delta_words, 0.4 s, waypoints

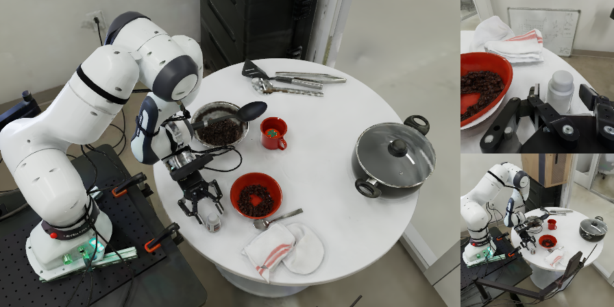R -53 1226 577, 51 40 -76, -83 0 -56, 62. Camera 1272, 0 83 55, 100 0 0

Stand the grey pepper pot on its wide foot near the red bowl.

R left 15 up 77 away 20 tipaway 7 tipleft 5 close 1
